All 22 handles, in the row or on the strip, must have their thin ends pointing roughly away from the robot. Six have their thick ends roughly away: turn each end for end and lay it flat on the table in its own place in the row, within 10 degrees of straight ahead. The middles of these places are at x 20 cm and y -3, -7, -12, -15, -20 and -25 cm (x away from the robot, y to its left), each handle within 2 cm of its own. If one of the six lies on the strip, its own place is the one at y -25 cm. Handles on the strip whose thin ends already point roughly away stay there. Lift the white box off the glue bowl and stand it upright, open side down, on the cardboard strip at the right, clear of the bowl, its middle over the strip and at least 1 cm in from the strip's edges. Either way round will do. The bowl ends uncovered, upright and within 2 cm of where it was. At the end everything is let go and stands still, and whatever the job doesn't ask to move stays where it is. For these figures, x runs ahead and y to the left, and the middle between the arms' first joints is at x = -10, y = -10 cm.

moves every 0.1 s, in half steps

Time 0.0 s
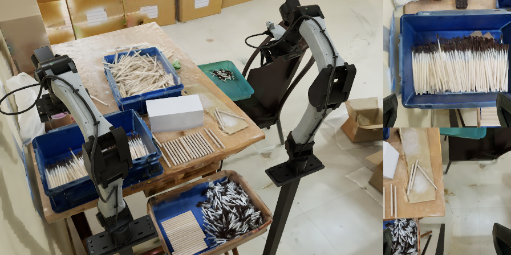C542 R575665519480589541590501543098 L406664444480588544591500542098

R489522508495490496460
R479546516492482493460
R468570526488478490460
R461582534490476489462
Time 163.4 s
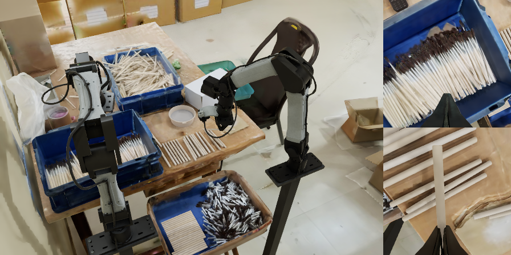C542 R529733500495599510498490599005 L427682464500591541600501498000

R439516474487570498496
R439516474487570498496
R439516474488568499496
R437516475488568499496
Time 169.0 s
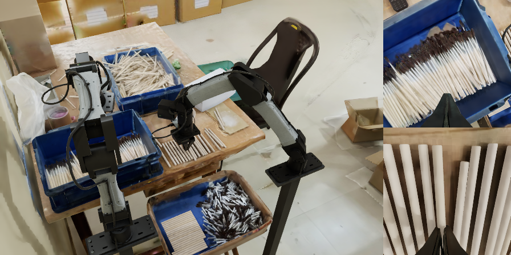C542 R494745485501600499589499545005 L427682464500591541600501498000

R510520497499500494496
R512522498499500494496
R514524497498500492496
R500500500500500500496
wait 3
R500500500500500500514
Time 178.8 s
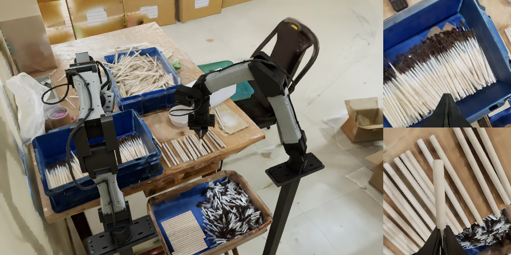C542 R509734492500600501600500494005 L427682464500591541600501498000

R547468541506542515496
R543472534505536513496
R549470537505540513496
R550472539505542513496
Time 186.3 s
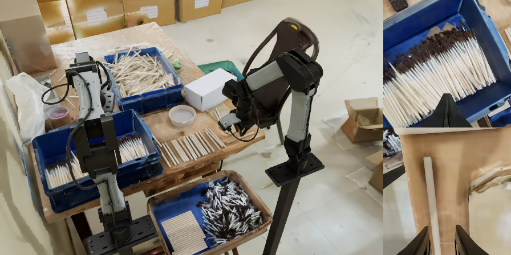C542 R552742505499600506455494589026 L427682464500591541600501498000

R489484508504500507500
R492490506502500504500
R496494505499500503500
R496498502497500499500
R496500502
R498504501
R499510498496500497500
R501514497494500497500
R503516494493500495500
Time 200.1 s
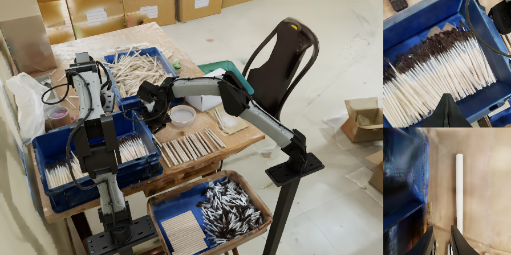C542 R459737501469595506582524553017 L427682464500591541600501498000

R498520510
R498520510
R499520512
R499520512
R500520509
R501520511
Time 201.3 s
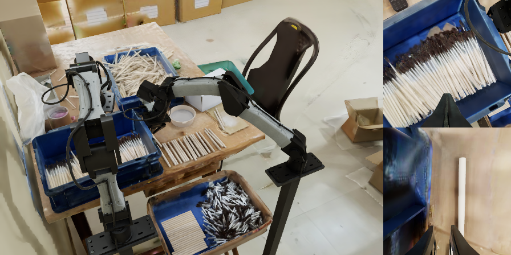C542 R458737502468594505581525554017 L427682464500591541600501498000

R516526526502506495500
R515522519502504495500
R507500512
R502486508
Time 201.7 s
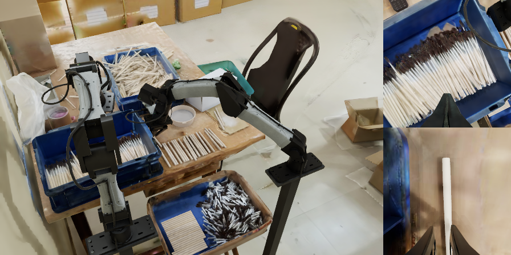C542 R460742503471596505582522552017 L427682464500591541600501498000

R501484506
R501484506
R501484506
R501486506
R501486506
R501484506
R501484506
R501484506
R500484504
R499484507
R499484507
R499484507
R498484505
R498484505
R499484507
R498484505
R498484505
R499484507
R499484507
R498484505
R499484507
R500488504
R500494504501500502500
R500498504
R500498504500500500500
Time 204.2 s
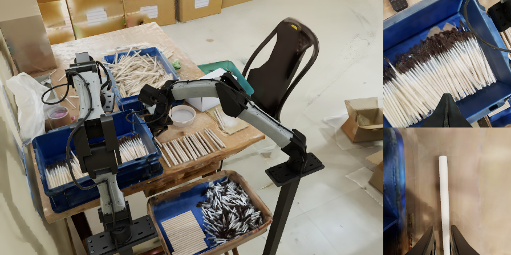C542 R460743503472596505583522552017 L427682464500591541600501498000

R500502504
R502508504
R502508504499500498500
R502508504
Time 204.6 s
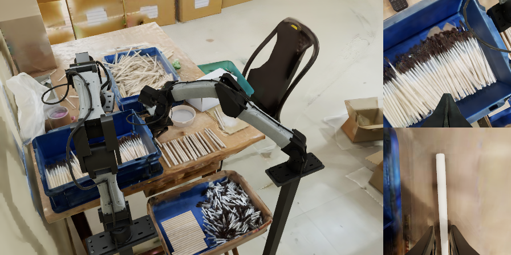C542 R461745503473596504583521552017 L427682464500591541600501498000

R504512503
R502510504499500498500
R500500500500500500500
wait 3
R500500500500500500483
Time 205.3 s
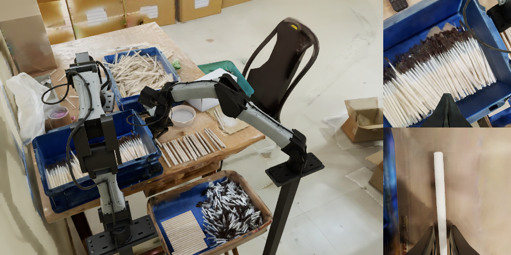C542 R461746503473596504583521552011 L427682464500591541600501498000

R500500500500500500483
R500500500500500500495
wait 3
R495470503503500505496
R488440507504500512496
R481402508508500519496
R476364510511500526496
R498366510510516524496
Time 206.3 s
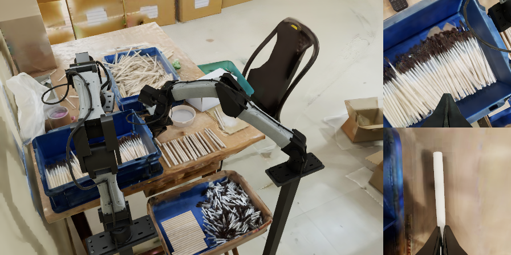C542 R460742503471596505583522552005 L427682464500591541600501498000

R523382510510532519496
R555414510507542512496
R567440515506546511496
R556454516506540511496
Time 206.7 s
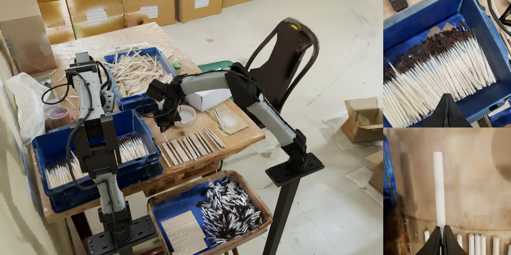C542 R471736502473596510590521539005 L427682464500591541600501498000

R556452520507542512496
R556444525510546515496
R553442524509542513496
R555440523509542513496
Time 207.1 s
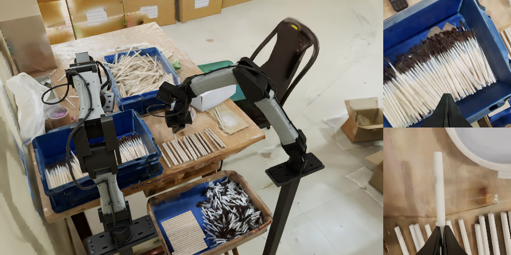C542 R482736503478596515596519522005 L427682464500591541600501498000

R560444523507544514496
R560452520507540512496
R567456519507542510496
R568456521508544511496
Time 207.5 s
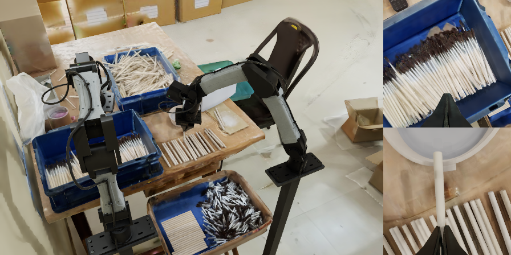C542 R493735504481596519598518504005 L427682464500591541600501498000

R563458517507540510496
R568458518507542510496
R571460519507544510496
R567464516506540508496
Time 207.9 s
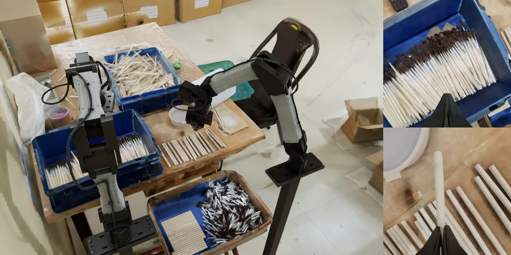C542 R505734504486597522597517486005 L427682464500591541600501498000

R572466516506542508496
R576468516506544508496
R572470512506540506496
R575470514506542506496
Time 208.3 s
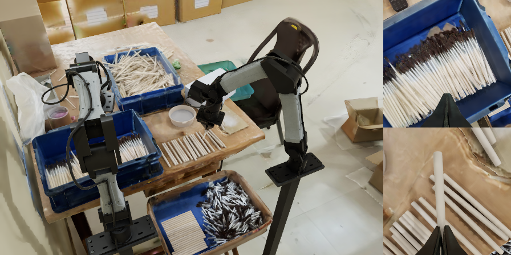C542 R517734505490597524593517468005 L427682464500591541600501498000

R579470513506542506496
R577474509505538504496
R580476510505540504496
R583480508505542504496
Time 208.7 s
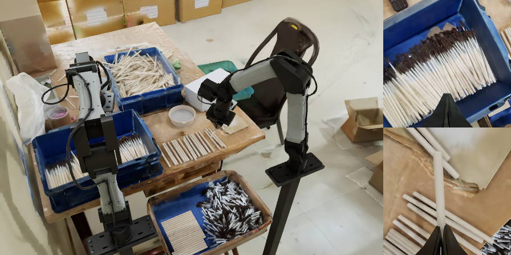C542 R528734506494597524586517452005 L427682464500591541600501498000

R580484505504538503496
R579496504504540503496
R577506500504542503496
R570508499505538502496
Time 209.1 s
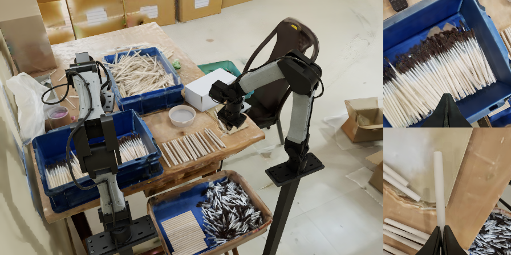C542 R540736505500597523576515436005 L427682464500591541600501498000

R556512500505542502496
R538512503507546505496
R529514503506554506496
R525516500505558504496
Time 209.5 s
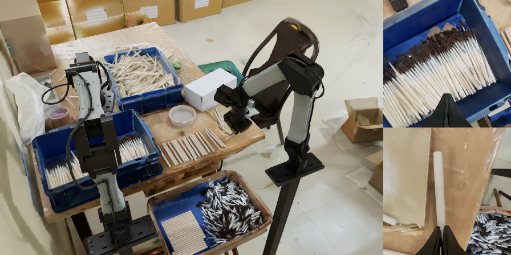C542 R546740505504597522561515422005 L427682464500591541600501498000

R522518500502544499496
R523524497499530494496
R522520495497516490496
R522516495499510489496
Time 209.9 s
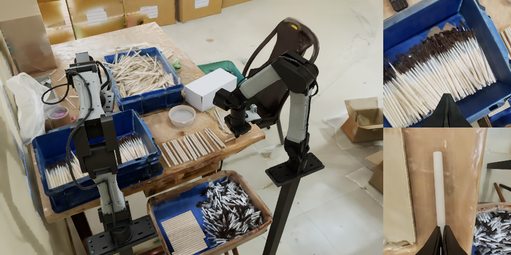C542 R547744504508598519550512414005 L427682464500591541600501498000

R521510498500508491496
R520506499500506491496
R518502500501504493522
R518500500502504495522
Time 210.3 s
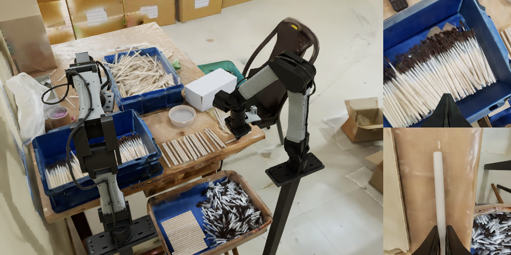C542 R548746504510598518550511414017 L427682464500591541600501498000

R518500500502504495517
R518500495500504496500
R518500495499504494500
R520500494499504494500
R516490501491502505500
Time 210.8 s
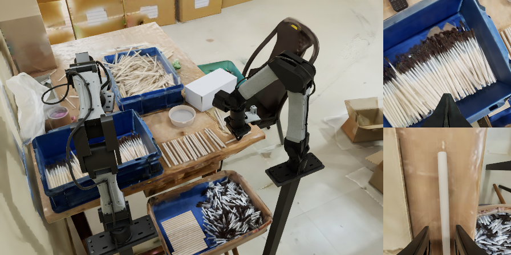C542 R548746504509598519549512414026 L427682464500591541600501498000

R513480507483502516500
R509470513476500524500
R503460514475496529500
R490460507483446520500
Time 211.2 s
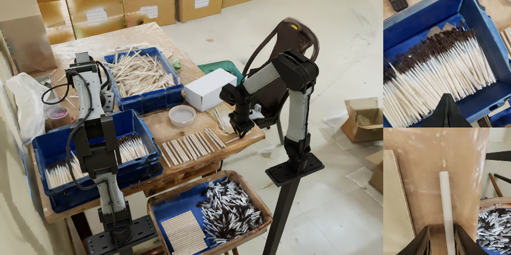C542 R550745508501600508547506412026 L427682464500591541600501498000

R486464499492400511500
R489472492500366500500
R494474492504350495500
R494474497507342496500
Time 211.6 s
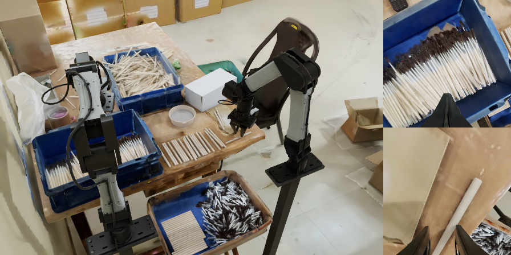C542 R550744506498600503587504451026 L427682464500591541600501498000

R494474501509338495500
R494474501511336494500
R493474504512336496500
R493474504512334496500
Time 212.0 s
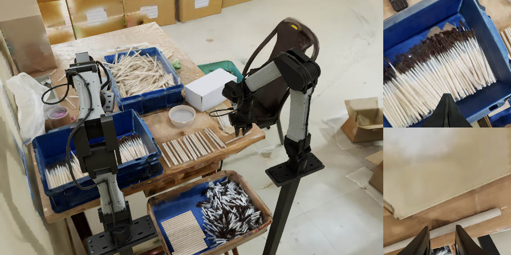C542 R550744505499600503596501526026 L427682464500591541600501498000

R493474504512334496500
R493474504512334496500
R493474504512334496500
R493474504512334496500
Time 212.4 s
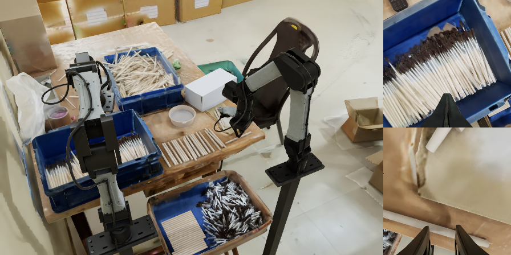C542 R551744505499600504549497587026 L427682464500591541600501498000

R493474504512334496500
R494474506512336496500
R494474506512336496500
R494474506511380499500
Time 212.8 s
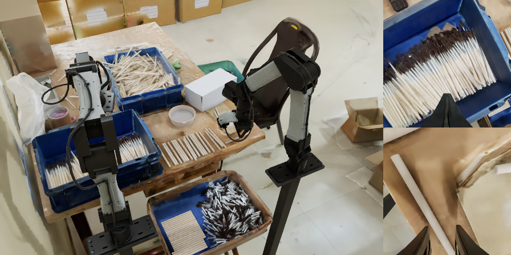C542 R551744505498600505475495597026 L427682464500591541600501498000

R493474504507424501500
R493474504506460503500
R493474504505480504500
R493474504505490504500
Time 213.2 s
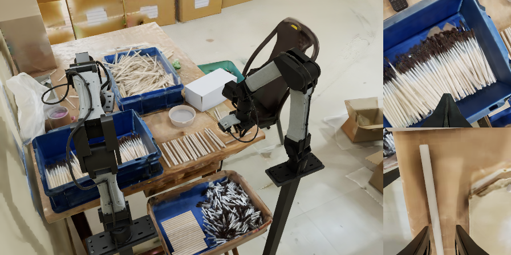C542 R551744506498600505454495589026 L427682464500591541600501498000

R493474504505494504500
R493474504505496504500
R493474504505498504500
R493474504503498505500
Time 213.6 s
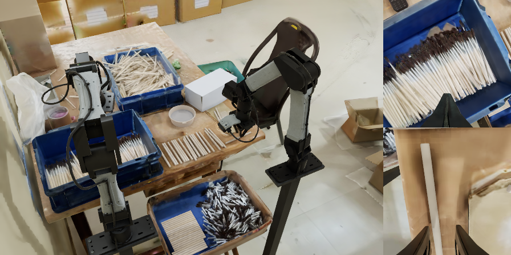C542 R552744506498600505453494588026 L427682464500591541600501498000

R493474504503498505500
R495474503503498505500
R494476501503500505500
R494476501503500505500
R494476501503500505500
R496476500503500505500
R496476500503500505500
R496476500503500505500
R496476500
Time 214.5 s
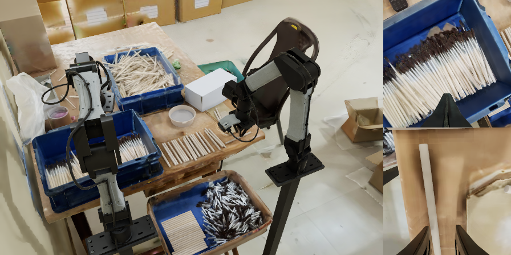C542 R551744506498600506452494588026 L427682464500591541600501498000

R496476500
R496480500
R496488497
R498496496
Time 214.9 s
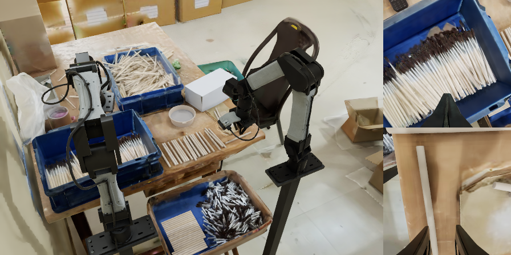C542 R551741507496600508452491587026 L427682464500591541600501498000

hold
hold
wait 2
R499504498497498499500
R502510499496498497500
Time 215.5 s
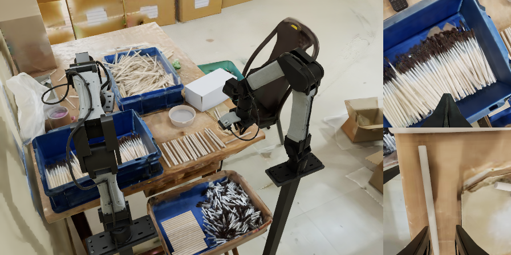C542 R551741507496600508452491587026 L427682464500591541600501498000

R502514499495496496500
R504520495494496494500
R507526492492496493500
R511530490491498491500
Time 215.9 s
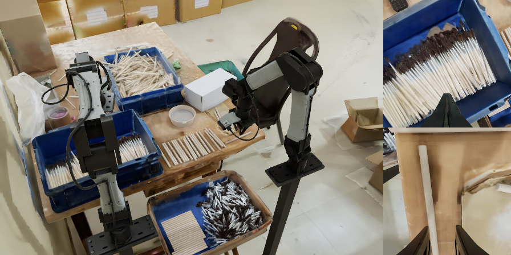C542 R551742506497600507451493587026 L427682464500591541600501498000

R511530490491498491500
R510530488491500491500
R510528488491500491500
R511528490491500491500
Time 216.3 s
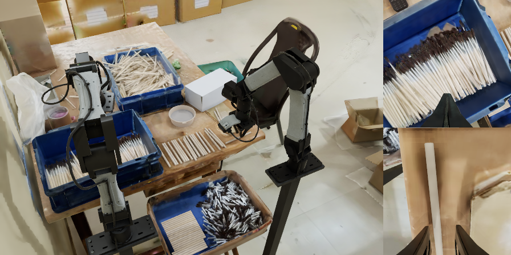C542 R552745505500600504450497587026 L427682464500591541600501498000

R511528490491500491500
R511528490491500491500
R512528489491500491500
R511528487491500491500
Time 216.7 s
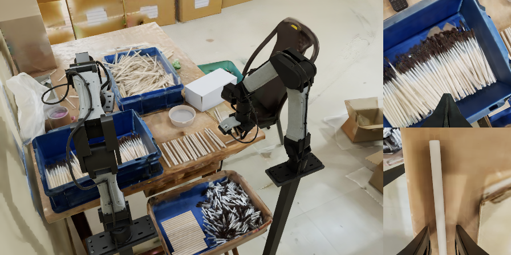C542 R552747505502600501450500587026 L427682464500591541600501498000

R511530487491500491500
R500500500500500500500
R500500500
R502500499
hold
